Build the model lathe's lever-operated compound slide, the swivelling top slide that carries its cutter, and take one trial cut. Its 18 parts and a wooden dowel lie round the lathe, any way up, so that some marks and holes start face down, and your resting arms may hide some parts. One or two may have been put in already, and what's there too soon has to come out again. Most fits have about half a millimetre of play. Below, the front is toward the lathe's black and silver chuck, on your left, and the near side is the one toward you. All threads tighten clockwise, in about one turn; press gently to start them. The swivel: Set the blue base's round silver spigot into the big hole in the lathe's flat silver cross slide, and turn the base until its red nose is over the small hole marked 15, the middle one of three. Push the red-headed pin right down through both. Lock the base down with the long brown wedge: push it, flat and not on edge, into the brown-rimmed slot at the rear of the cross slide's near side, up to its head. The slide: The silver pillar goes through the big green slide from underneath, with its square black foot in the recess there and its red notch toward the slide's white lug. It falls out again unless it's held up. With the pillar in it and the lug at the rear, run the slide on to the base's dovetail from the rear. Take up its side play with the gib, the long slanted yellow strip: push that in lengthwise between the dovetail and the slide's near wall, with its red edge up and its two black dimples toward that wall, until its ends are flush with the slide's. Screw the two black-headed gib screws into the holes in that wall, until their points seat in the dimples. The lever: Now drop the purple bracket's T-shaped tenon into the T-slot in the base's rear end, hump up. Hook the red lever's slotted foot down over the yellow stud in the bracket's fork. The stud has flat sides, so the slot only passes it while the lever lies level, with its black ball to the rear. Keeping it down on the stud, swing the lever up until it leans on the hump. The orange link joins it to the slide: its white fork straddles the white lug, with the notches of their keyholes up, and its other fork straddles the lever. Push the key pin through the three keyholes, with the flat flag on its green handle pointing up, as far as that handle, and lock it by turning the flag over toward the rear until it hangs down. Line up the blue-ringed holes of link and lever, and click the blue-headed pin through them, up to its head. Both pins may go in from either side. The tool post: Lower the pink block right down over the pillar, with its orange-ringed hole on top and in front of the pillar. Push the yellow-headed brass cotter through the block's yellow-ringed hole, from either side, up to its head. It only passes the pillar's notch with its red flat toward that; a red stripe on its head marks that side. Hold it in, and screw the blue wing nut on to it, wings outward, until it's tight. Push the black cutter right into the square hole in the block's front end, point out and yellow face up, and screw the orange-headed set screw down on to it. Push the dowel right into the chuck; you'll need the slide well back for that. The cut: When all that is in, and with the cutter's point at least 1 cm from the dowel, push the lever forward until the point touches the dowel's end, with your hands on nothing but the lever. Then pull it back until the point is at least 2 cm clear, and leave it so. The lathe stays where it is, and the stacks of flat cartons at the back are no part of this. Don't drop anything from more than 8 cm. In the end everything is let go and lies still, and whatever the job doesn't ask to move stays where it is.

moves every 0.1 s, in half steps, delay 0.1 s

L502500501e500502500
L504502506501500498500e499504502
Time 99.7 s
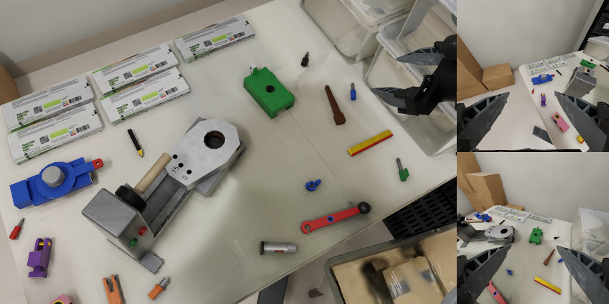C563 R561630355437556554565499576082e629597247 L386629263494557582600499508083e434608148

L507504511504500495500e498508506
L512504515505502493500e497514508
L514504520507502492500e496518511
L518504527508502490500e495524513
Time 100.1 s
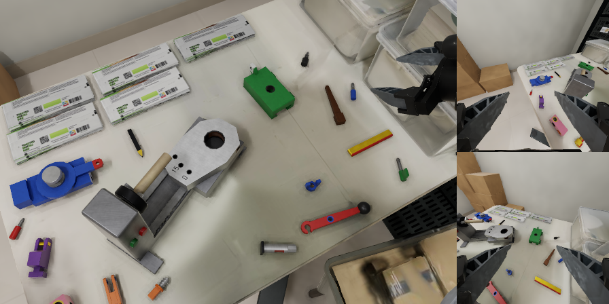C563 R561630355437556554565499576082e629597247 L388630265496555584600496507083e433610149

L522506533508504488500e494528517
L525504536511504487500e493530519
L530504542512504485500e492532523
L536502549512506485500e491534526
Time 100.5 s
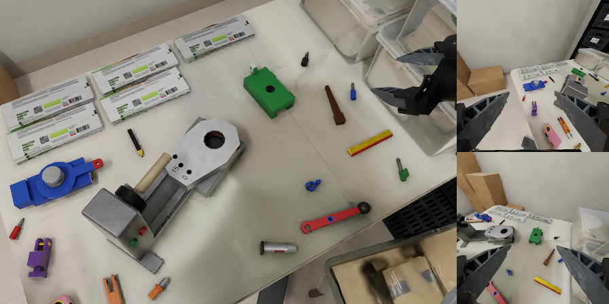C563 R561630355437556554565499576082e629597247 L393631273503549587599487504083e431615153

L543500553512508483500e487536531
L550498558512510483500e487538536
L555494561512512483500e484538541
L560488565512514483500e482536547
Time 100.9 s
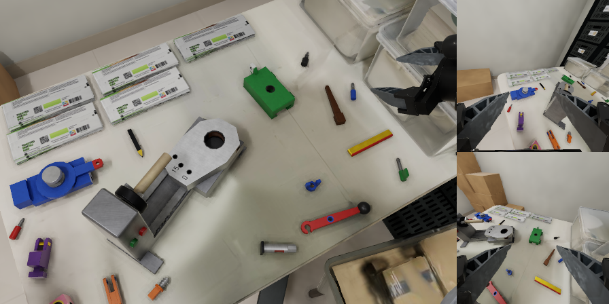C563 R561630355437556554565499576082e629597247 L402631284514541590597476496083e429622159

L565486567510516482500e480532550
L575482571510518482500e479530554
L581478571510520484500e478526558
L589476567509522486500e476522562
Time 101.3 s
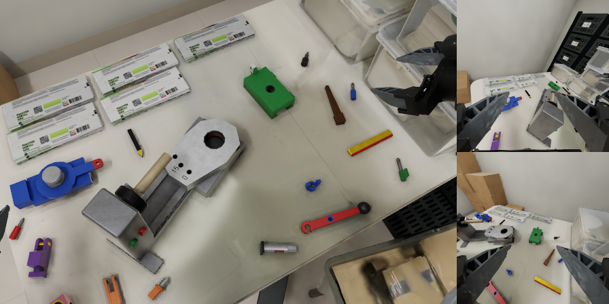C563 R561630355437556554565499576082e629597247 L416628297529532590592466483083e424627170

L592472564508522490500e475518565
L597472561505524491500e474512569
L604470555503526492500e471504572
L606472550501528496500e471498572
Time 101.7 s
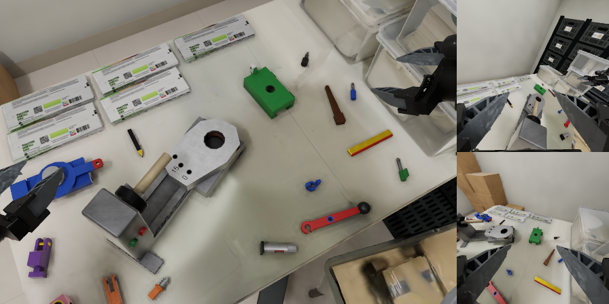C563 R561630355437556554565499576082e629597247 L435623310545526585585460467083e419630183

L608474544501528498500e472490573
L606480537499526502500e472484573
L605486528496526505500e473476571
L599490520495526509500e473468571
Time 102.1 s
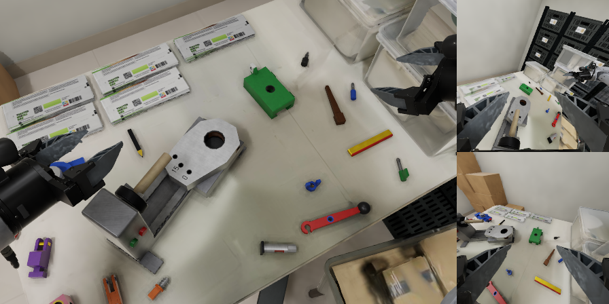C563 R561630355437556554565499576082e629597247 L456619318560527575578459452083e413627197

L593498513494526513500e474462567
L584506508491524514500e475456565
L575514503490522518500e477450560
L562520498490518522500e481444555
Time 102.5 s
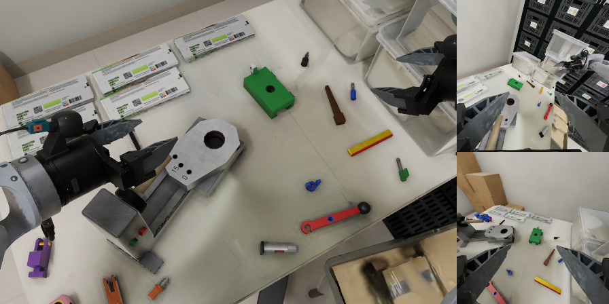C563 R561630355437556554565499576082e629597247 L474620320569537562572462442083e408619209

L550526496490516524500e483440549
L536532494488514523500e484438545
L522536493487510525500e488434540
L507538492488508528500e491432533
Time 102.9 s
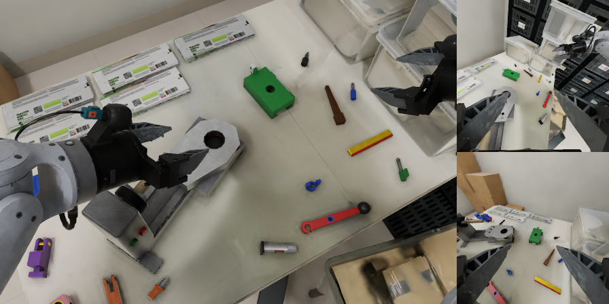C563 R561630355437556554565499576082e629597247 L482627319568553551572468438083e404607218

L494540492488506530500e493432527
L481540493488502530500e495432521
L471536492488500528500e497434516
L458534492488498528500e499434510
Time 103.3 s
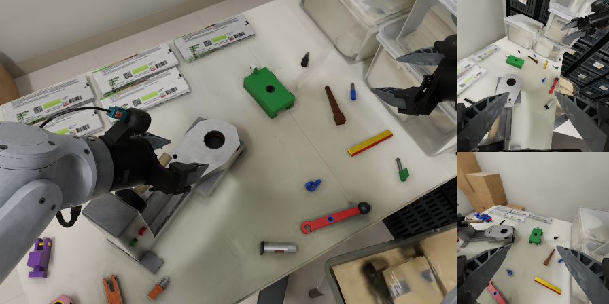C563 R561630355437556554565499576082e629597247 L480635318557570544576477439083e403594223

L449530493491496526500e501436504
L445526494491494526500e502440501
L441522492491492525500e504444499
L439516493492492523500e506446496
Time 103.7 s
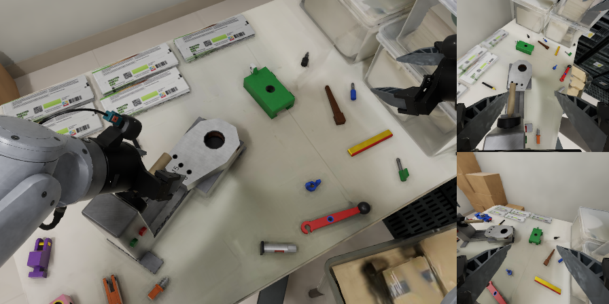C563 R561630355437556554565499576082e629597247 L469642316541582540581487443083e403582224

L437512493493490521500e506450494
L439508493493490519500e506456494
L444506491494492517500e507460492
L448504492495492515500e507464492
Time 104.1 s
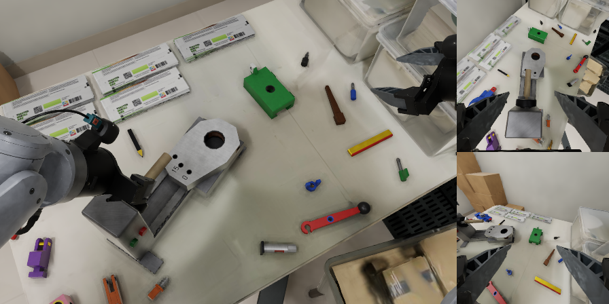C563 R561630355437556554565499576082e629597247 L457644314527588538586495450083e404573222

L452500492495492513500e506470494
L460500492496494511500e506476494
L468500495499494510500e504480495
L478500497497496508500e503486497
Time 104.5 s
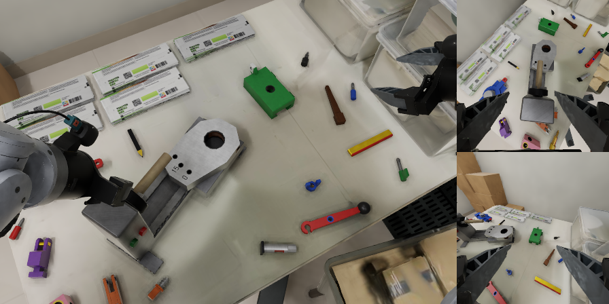C563 R561630355437556554565499576082e629597247 L447644313517591537589502455083e405567220

L491498497e503492499
Le502496501
hold
hold
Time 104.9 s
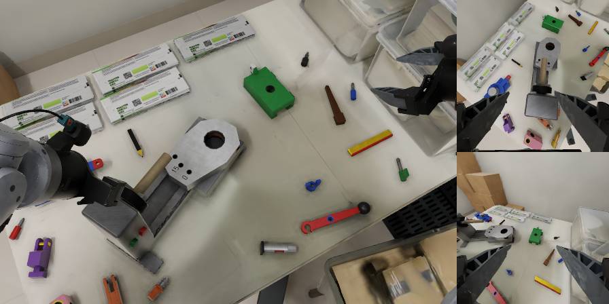C563 R561630355437556554565499576082e629597247 L445644313515592536590503456083e405566221

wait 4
L518512515495504502460
L538524530490508503460
L551530537489512502464
L546528533489512502483e549464578
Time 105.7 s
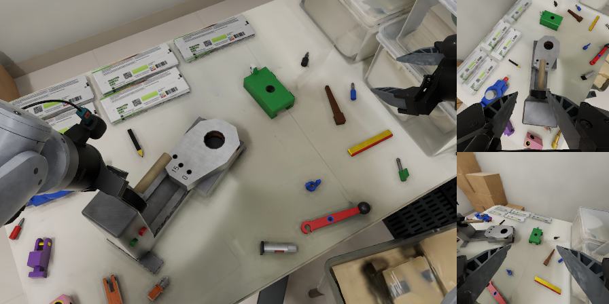C563 R561630355437556554565499576082e629597247 L449647316514594532588503453046e408564228

L536522530490510503494e552458569
L515512518494506504500
L512514515
L512518513497502501500e530482530
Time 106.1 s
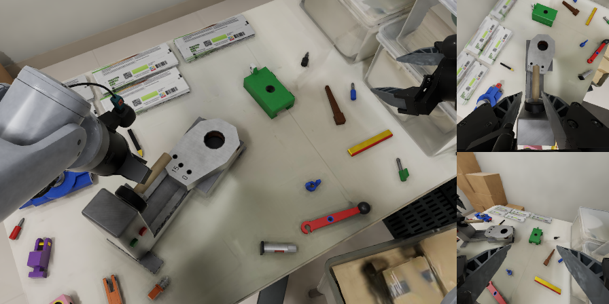C563 R561630355437556554565499576082e629597247 L456651321515596525585501447035e416559240

L514520509e536476531
L507514509497502503500
L506512508
L508510507498502499500
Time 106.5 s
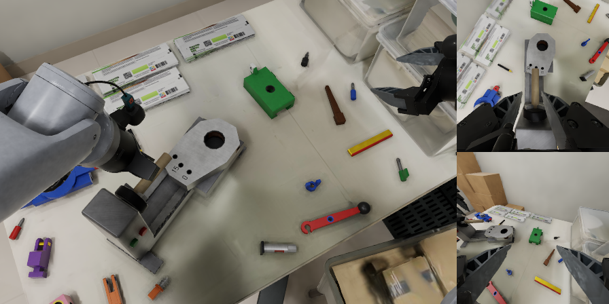C563 R561630355437556554565499576082e629597247 L458654323514596524584501446035e421556245

L508510503e523486514
L507510505e526480516
L502508505499502504500
L504508506
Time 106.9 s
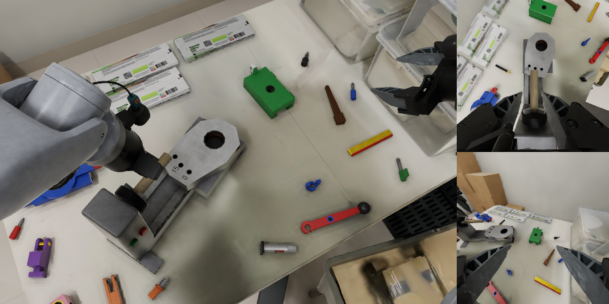C563 R561630355437556554565499576082e629597247 L459656324515596522584500445035e424555247

L505504504
hold
Le508492503
Le508492503
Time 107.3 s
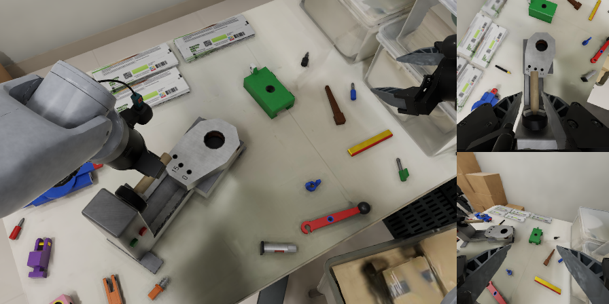C563 R561630355437556554565499576082e629597247 L459657325514597522583500445035e426555249

hold
hold
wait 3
L504518501
L507530505
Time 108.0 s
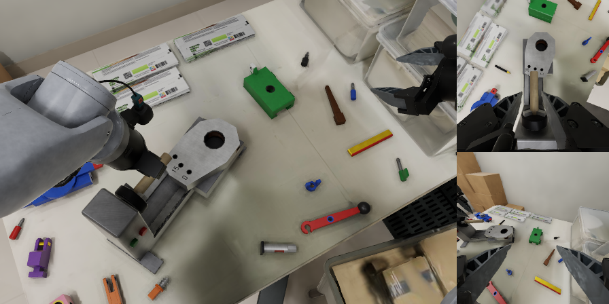C563 R561630355437556554565499576082e629597247 L460657325514597522583501445035e426554249

L508534503501500498500
L508528503
L504524501
L504518501
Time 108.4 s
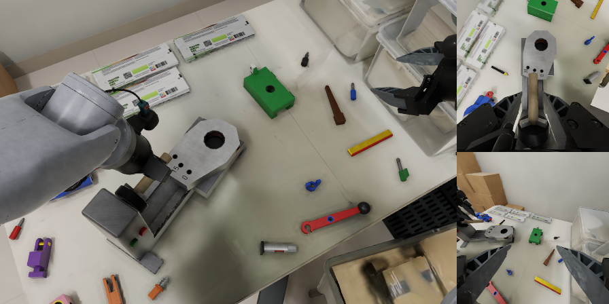C563 R561630355437556554565499576082e629597247 L461663326515596523583500445035e427557252

L502514501e508500507
L502510501e508498507
L499510502
L501508504
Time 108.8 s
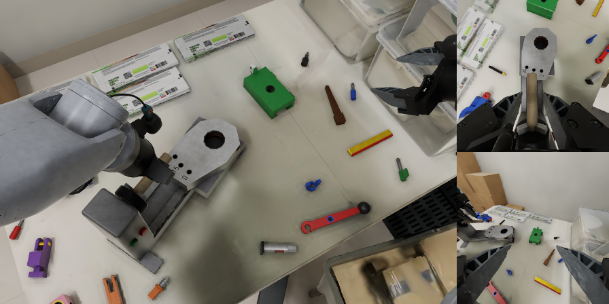C563 R561630355437556554565499576082e629597247 L462665326515596523583500445035e428558253

L501512503
L500512500
L500508500502500501466
L500504500502500501466
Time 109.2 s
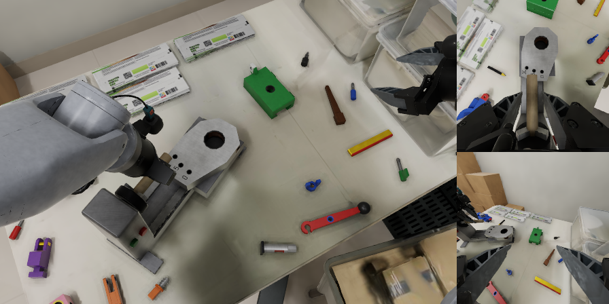C563 R561630355437556554565499576082e629597247 L462667327515596523583500445028e428559254

L499502497500500500480
L499502497500500500482
L499502497500500500482
L499502497500500500482
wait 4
L501502503
L504500506
L506500508
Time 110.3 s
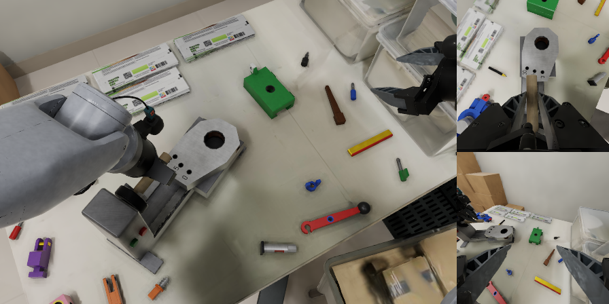C563 R561630355437556554565499576082e629597247 L462667327515596524583501445019e428559254

L507502511
L510500514
L511500517
L511500517
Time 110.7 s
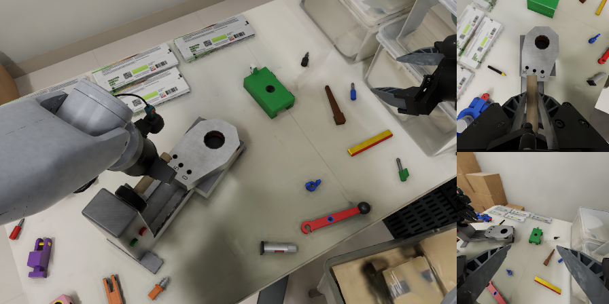C563 R561630355437556554565499576082e629597247 L462667327514597522584500445019e429559255

L509500516
L508500513
L507498511
L507498511
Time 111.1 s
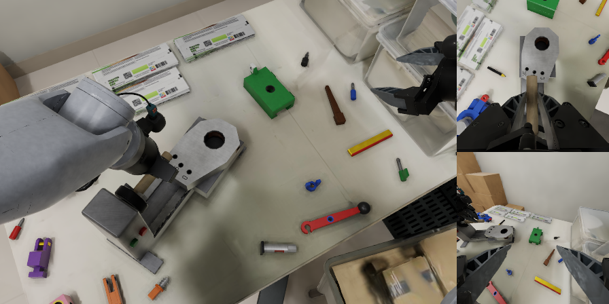C563 R561630355437556554565499576082e629597247 L463667328514596522584500445019e429559255

L505498510
L505498510
L507498511
L507498511
L505498510
L505498510
L507498511
L507498511
L505496510
L505494510
L507494511505500504490
L508494513509500510490
L509494516511502512490
L510494518512502513490
L510492518510502508490
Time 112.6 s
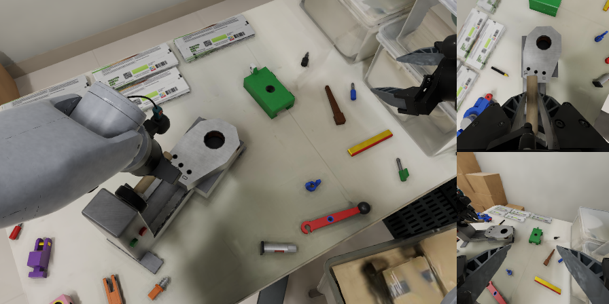C563 R561630355437556554565499576082e629597247 L463668328508596525584508446019e430558256

L511492517506502502490
L509492516
L509492516505502498490
L511492517505502498490
